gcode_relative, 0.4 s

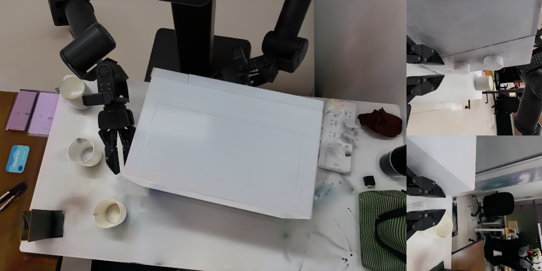R 488 -61 188, 89 27 -36, 25 -96 -11, 24. L 188 71 84, 37 -88 -30, -93 -34 -13, 21. Camera 561 173 915, -27 -5 -96, -20 98 0

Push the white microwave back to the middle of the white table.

T1 G91 G1 X4.7 Y2.9 Z0.7 A0.1 B-0.1 C1.0 S28.4
T2 G91 G1 X-2.1 Y-1.9 Z2.2 A0.0 B0.6 C-0.1 S28.2
